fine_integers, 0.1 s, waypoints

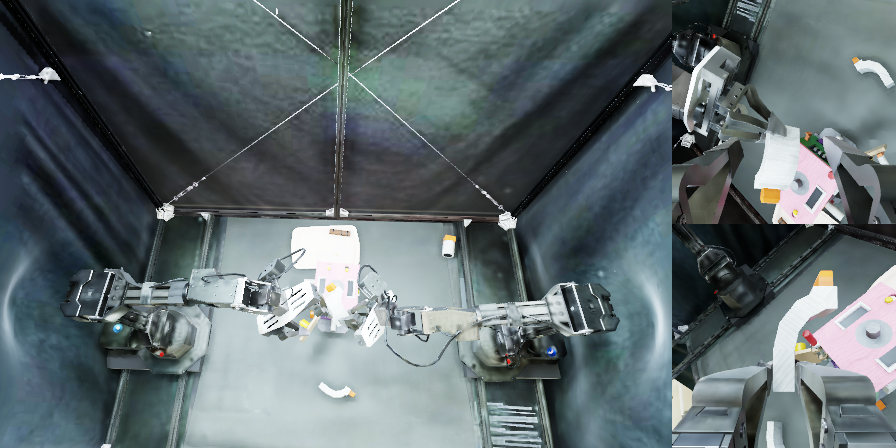R 13 -23 282, 17 77 -62, 75 -50 -42, 16. L -21 40 366, -2 -62 -78, -39 73 -57, 64. Camera -212 12 1254, 44 -1 -90, 2 -100 2
1349,-2305,28192,-21429,-8893,-6440,1573,-2063,3964,36576,5578,-27784,9623,6361

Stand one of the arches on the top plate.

1334,-2306,28168,-21371,-9003,-6521,4,902,4022,36460,3011,-27858,11983,6480
